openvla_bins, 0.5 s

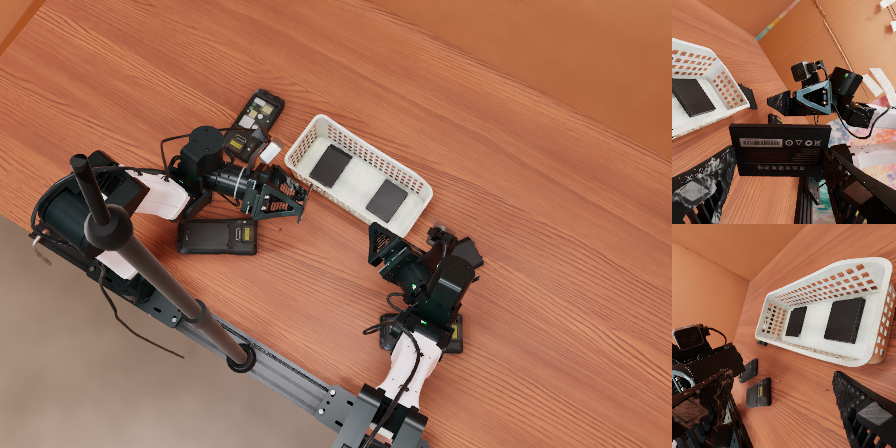R 92 23 1302, -40 -68 61, 58 32 75, 78. L -65 -39 1300, 95 31 1, -10 34 -93, 72. Camera 1394, 0 -28 -96

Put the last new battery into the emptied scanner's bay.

154 134 139 61 137 160 208 121 98 128 86 87 95 174
